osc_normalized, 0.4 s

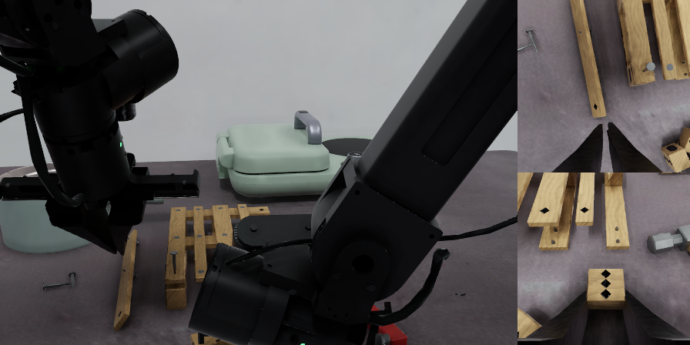R 207 -27 11, 82 -1 -57, -1 -100 0, 26. L 228 135 102, 41 -7 -91, -13 -99 2, 5. Camera -227 59 315, 94 -13 -30, -13 -99 0

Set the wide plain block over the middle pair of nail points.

[0.008, 0.046, 0.163, 0.002, 0.022, 0.005, 0.62, 0.280, -0.149, -0.113, 0.006, 0.074, 0.266, 1.00]
